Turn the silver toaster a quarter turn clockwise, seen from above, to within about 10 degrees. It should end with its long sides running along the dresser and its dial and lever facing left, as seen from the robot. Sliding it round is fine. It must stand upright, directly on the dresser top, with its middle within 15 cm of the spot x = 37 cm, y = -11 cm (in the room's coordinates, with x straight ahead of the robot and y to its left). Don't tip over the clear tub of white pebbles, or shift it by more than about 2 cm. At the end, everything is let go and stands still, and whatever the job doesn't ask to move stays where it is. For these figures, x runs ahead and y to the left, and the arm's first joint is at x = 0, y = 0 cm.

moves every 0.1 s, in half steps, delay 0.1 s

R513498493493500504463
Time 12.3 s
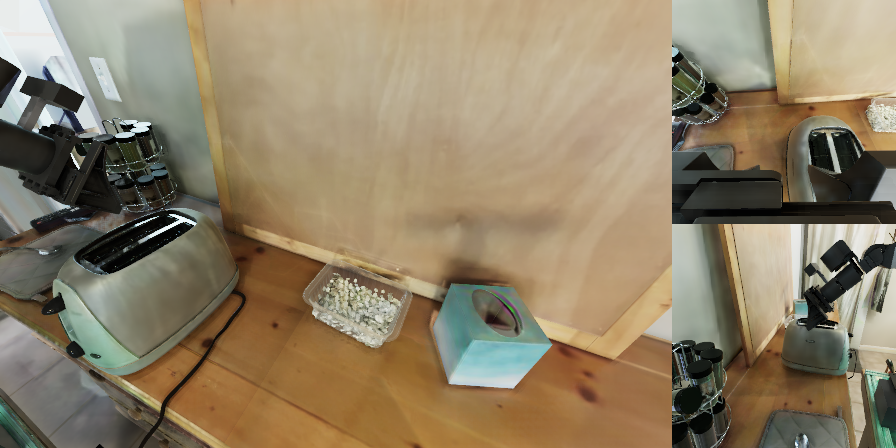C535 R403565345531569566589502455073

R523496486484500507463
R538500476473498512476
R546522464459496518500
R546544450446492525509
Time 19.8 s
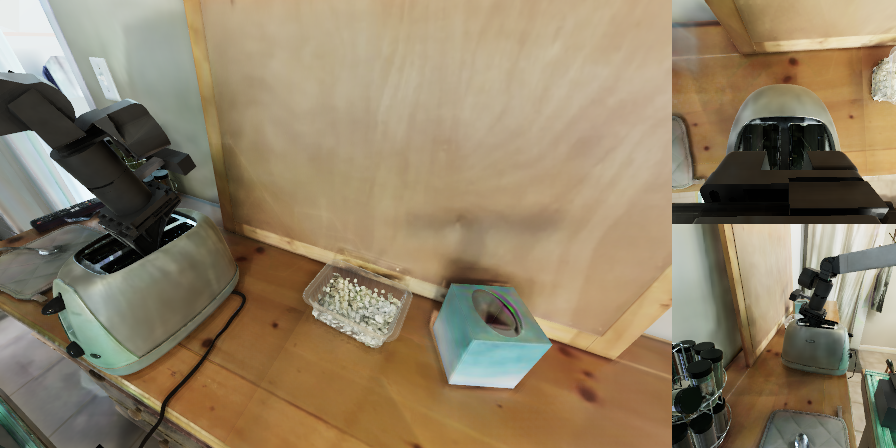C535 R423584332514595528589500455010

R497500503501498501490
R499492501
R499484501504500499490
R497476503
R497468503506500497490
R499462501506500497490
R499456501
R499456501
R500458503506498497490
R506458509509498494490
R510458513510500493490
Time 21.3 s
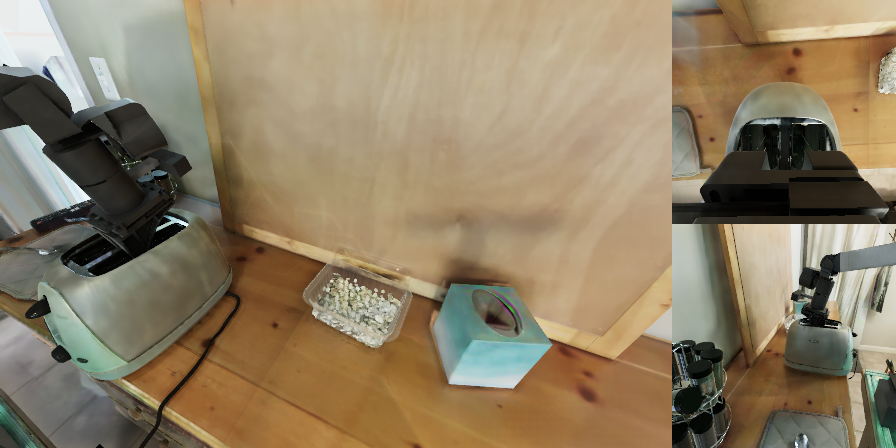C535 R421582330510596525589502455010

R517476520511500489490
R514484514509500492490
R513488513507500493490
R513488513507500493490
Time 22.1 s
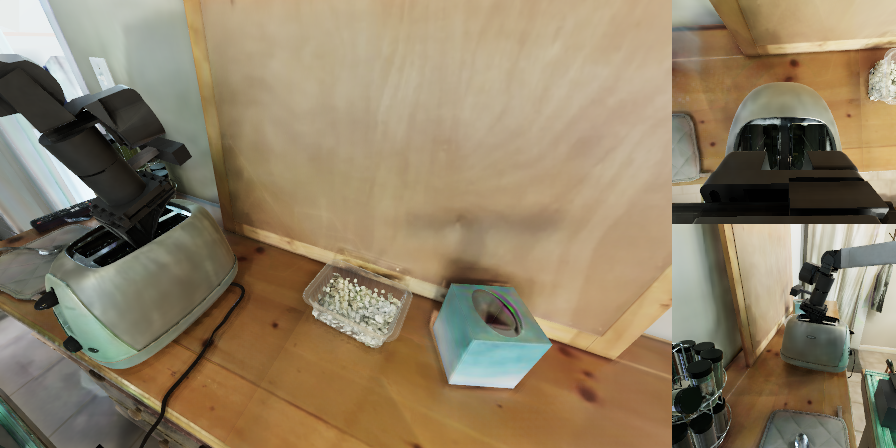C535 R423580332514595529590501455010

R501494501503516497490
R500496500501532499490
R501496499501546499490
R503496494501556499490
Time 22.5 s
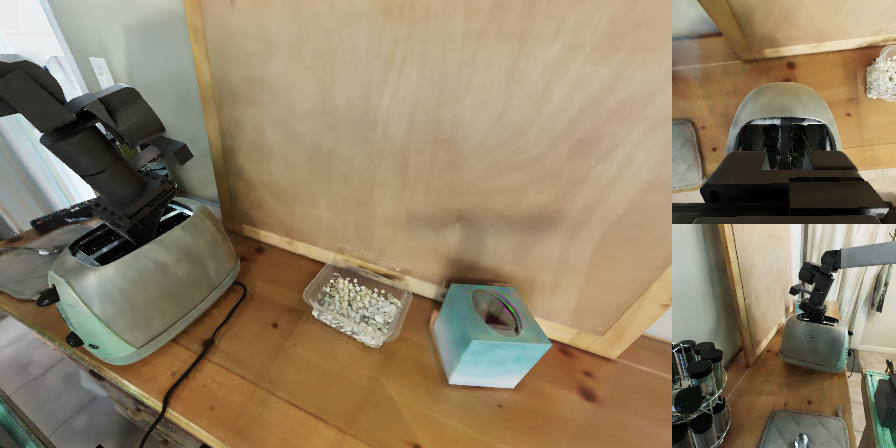C535 R423579333516594529585502447010

R501496493500560500490
R499498493499562499490
R496498493497564500490
R496498493497564500490
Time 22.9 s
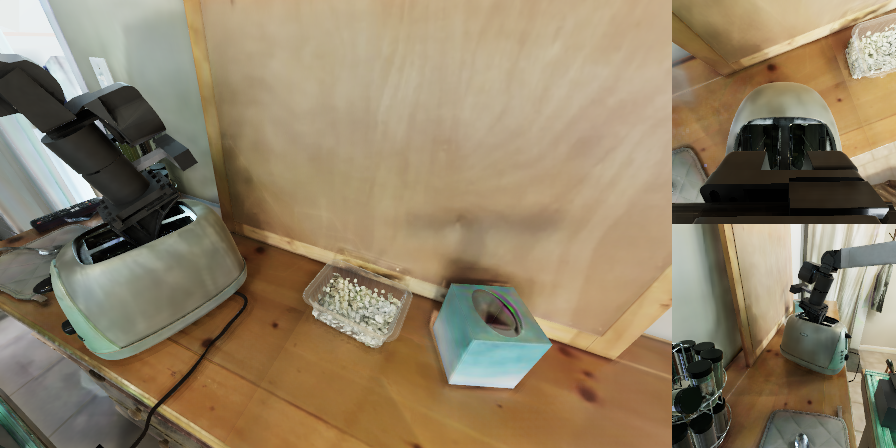C535 R424579333523594524569502428010

R494498491499564501490
R497498489497564500490
R495500486494564503490
R493502484493564504490
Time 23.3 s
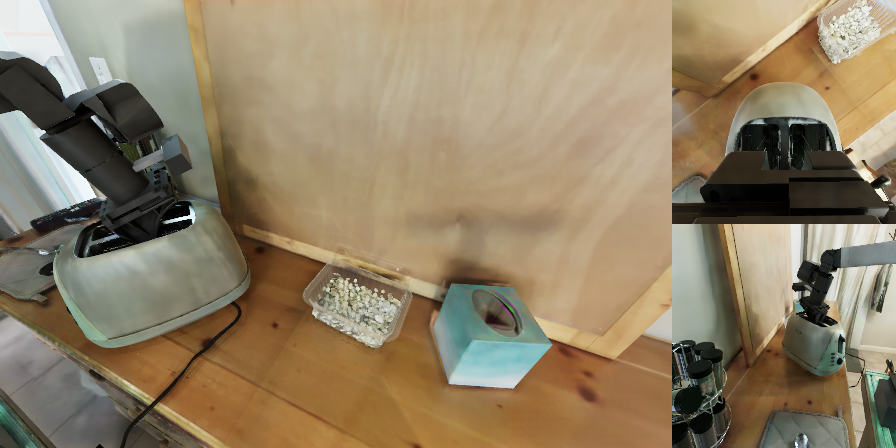C535 R425578334530594518543503410010

R492506483491566506490
R492512483490566507490
R492520483487566507490
R492526483486566508490
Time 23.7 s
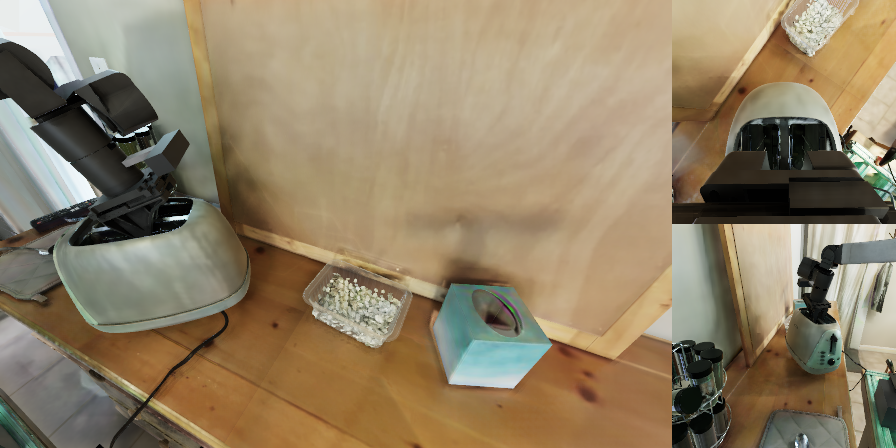C535 R425575334535593511515506401010

R493530482486566508490
R492532483484566510490
R492530480484566510490
R490532479484560510490
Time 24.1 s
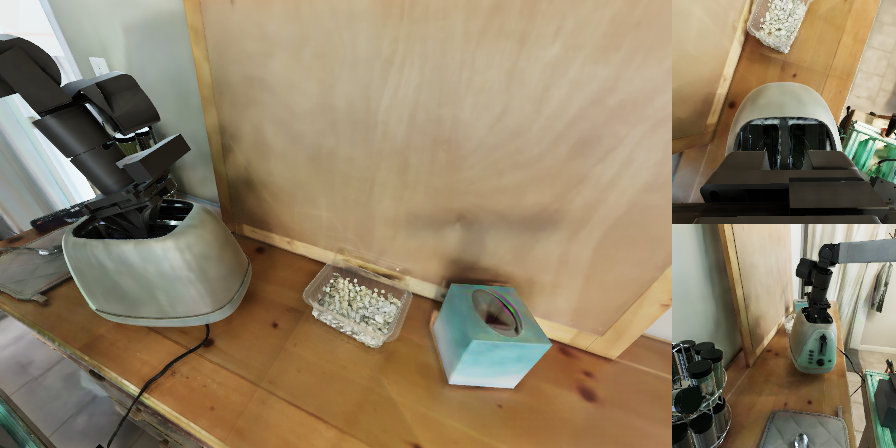C535 R425575334535594501486507401010

R490534479484554510490
R489540477482544510490
R489546480480536511490
R490548482482524510490
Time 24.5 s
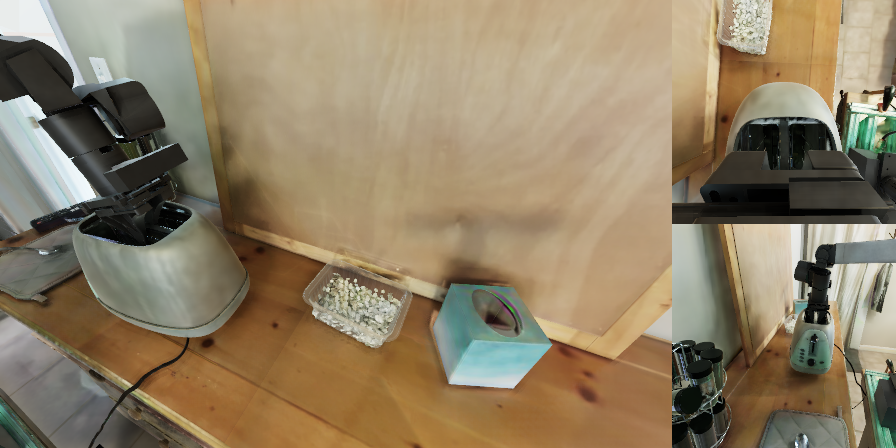C535 R425576334533594495467506406010

R489548483480514508490
R489548483480510508490
R489552483480506508490
R487558481479506510490
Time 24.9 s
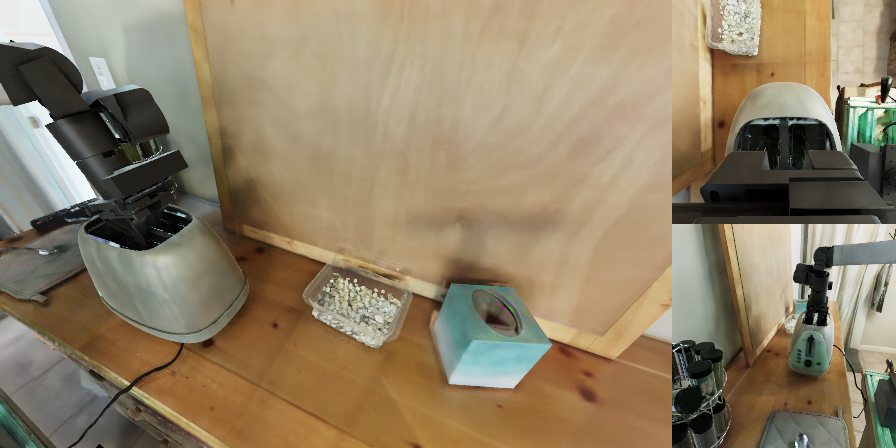C535 R425578334532594492460506408010

R487562481479504510490
R489562480479504510490
R487560481479504510490
R488556479480504511490
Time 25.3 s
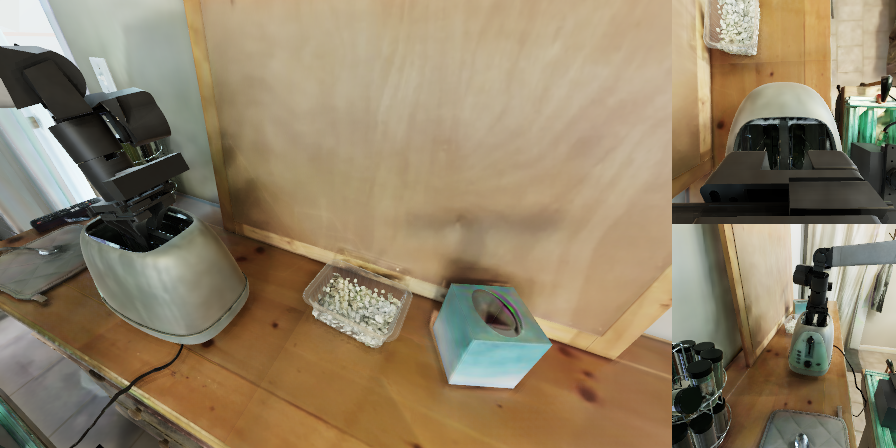C535 R425579334532594491460505408010

R488554479482504510490
R486554480482504510490
R486552480482504510490
R486544480482502510490
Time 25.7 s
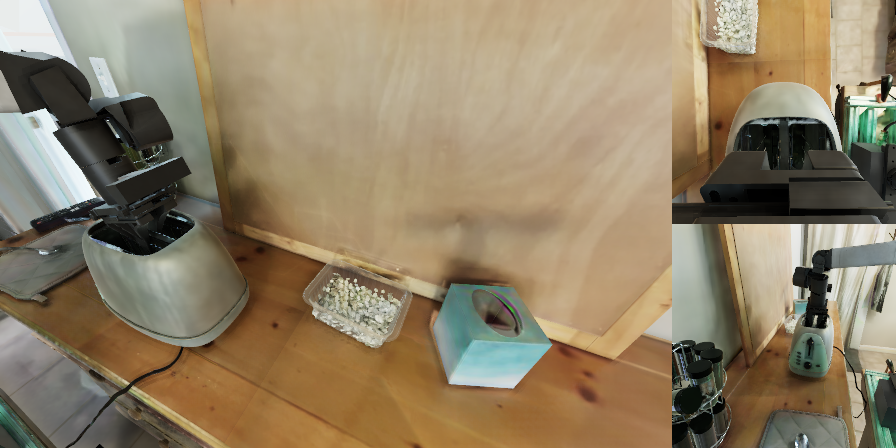C535 R425582333531595489459503409010

R490530484486500505490
R485522487489500508490
R483520488490498510490
R480518491491498511491
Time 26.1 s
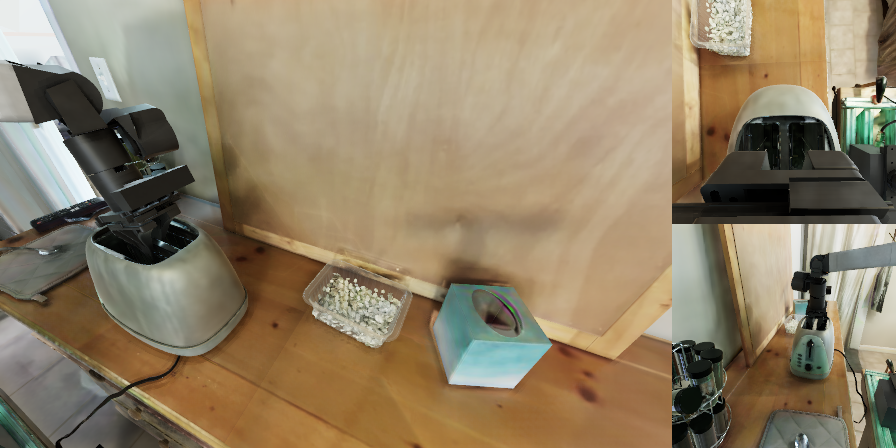C535 R427583332533593485457501410010

R477514491494496511491
R477512494494496511491
R477512494494496511491
R484510496496496510522
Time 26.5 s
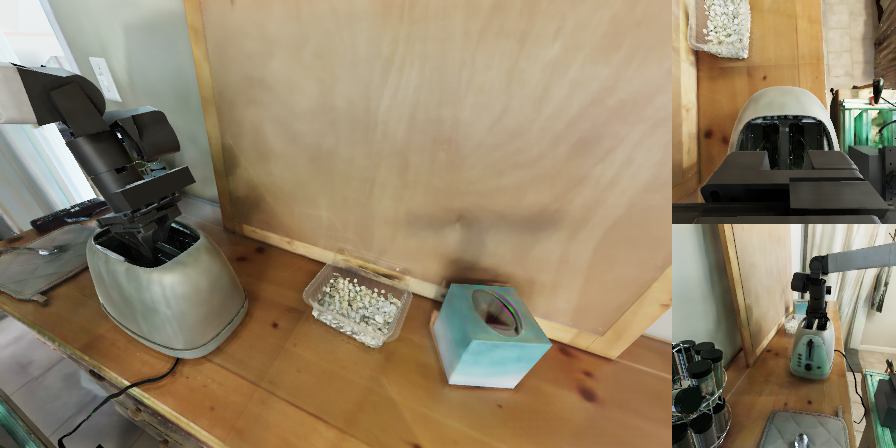C535 R427584332533593484457500410010

R489510497496496510522
R496500499496496510520
R509488494496498507500
R516456493501500499500
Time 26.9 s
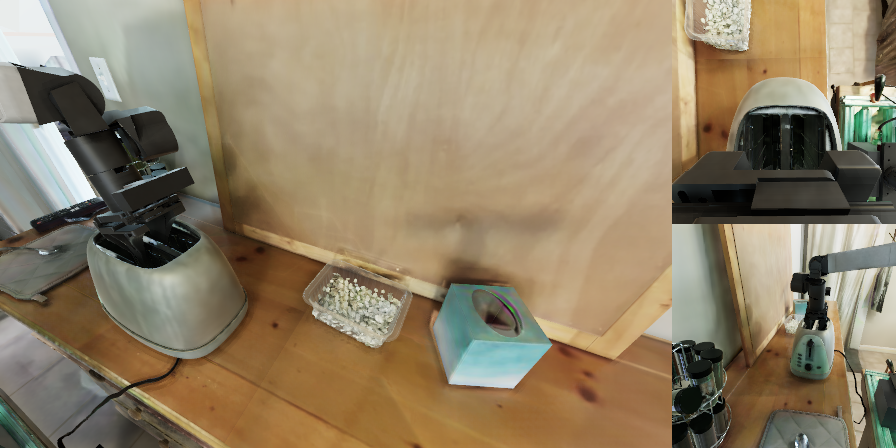C535 R424584333530594485459499409031

R516426493509500492500
R511404489513500487500
R510390485517500483500
R507392482516500482540
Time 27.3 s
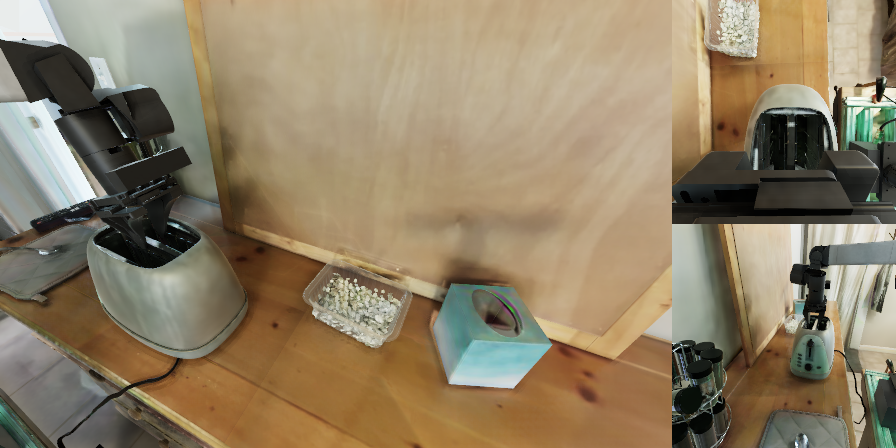C535 R426574335533594490459505409031

R509398483517500480540
R507432482511500486530
R506464477504502493509
R506482477
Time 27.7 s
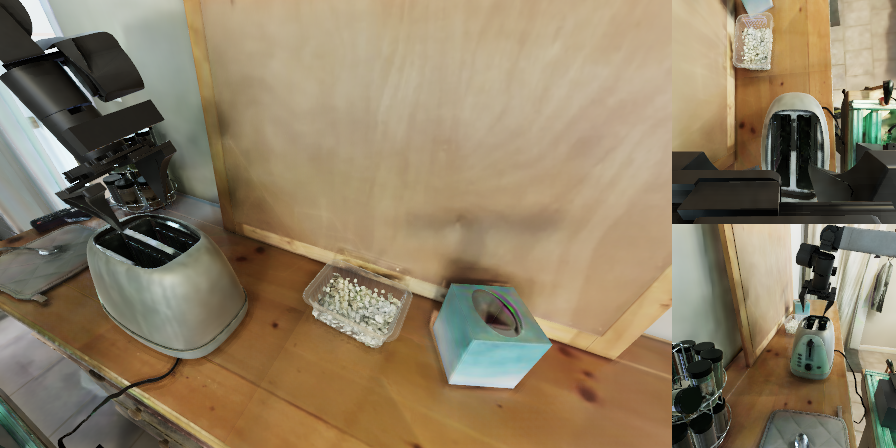C535 R426563335540592499460516410075

R507486482
R507486482
R507486482
R507486485
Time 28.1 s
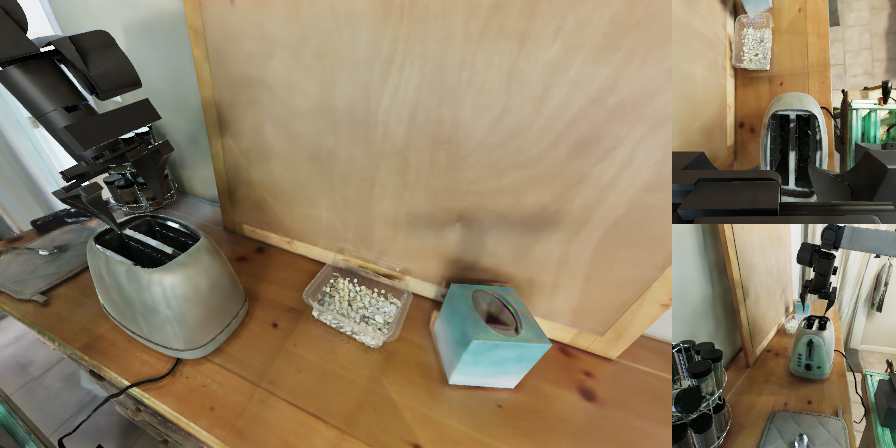C535 R426563335540592498460515410075

R507486487
R507486490
R506490494
R503496497
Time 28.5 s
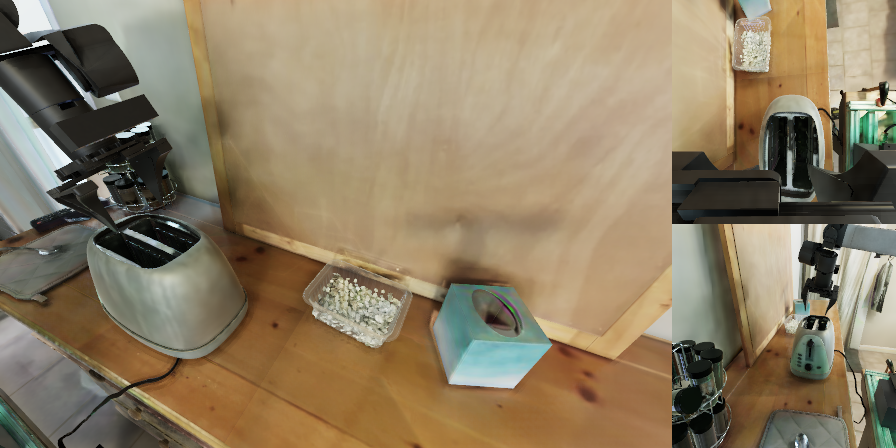C535 R426561333541591498460516410075

hold
hold
hold
hold
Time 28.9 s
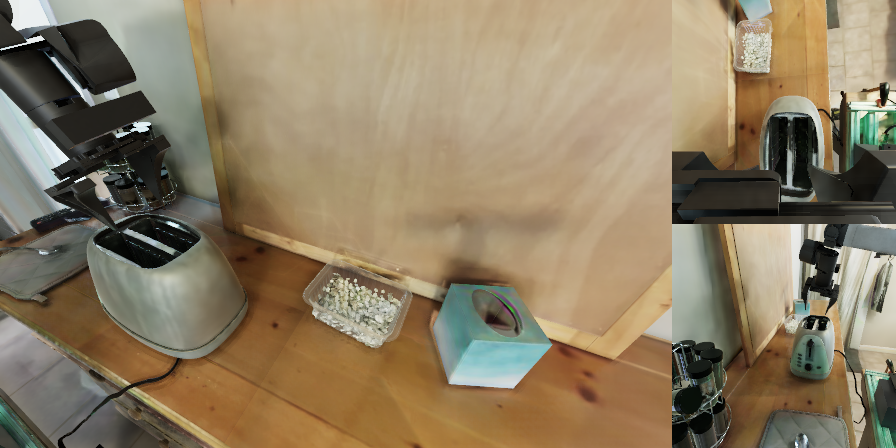C535 R426561333541591499460517410075

hold
hold
hold
hold
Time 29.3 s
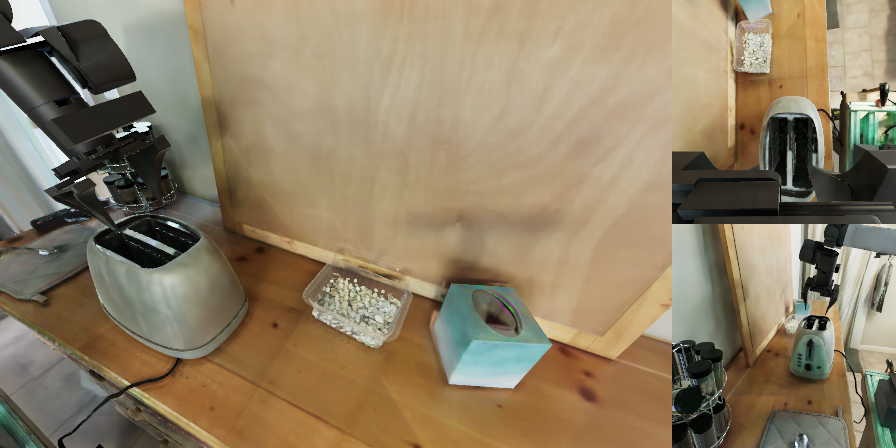C535 R426561333541591498460517410075

hold
hold
hold
hold
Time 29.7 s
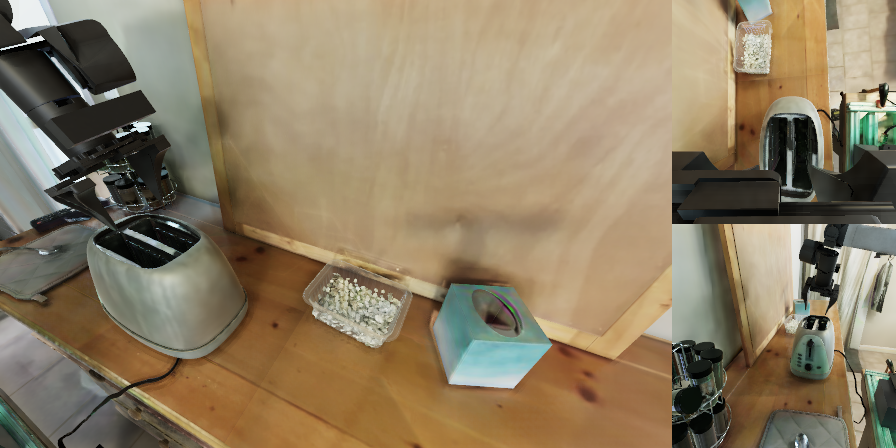C535 R427561333541591498460516410075

done
